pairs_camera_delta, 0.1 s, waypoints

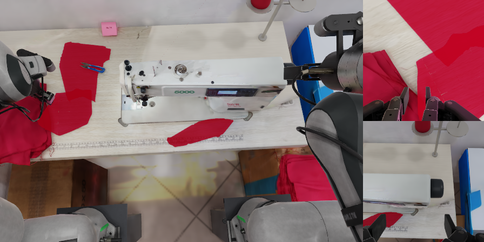R 295 -116 604, -4 -17 99, 100 -6 3, 89. L -491 -75 925, -2 31 95, 93 36 -10, 30. Camera 908, 2 -31 -95

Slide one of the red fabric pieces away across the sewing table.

L: position x=-3 y=+6 z=+16 rotation rx=+0.5 ry=-0.3 rz=+0.3 grip=+1
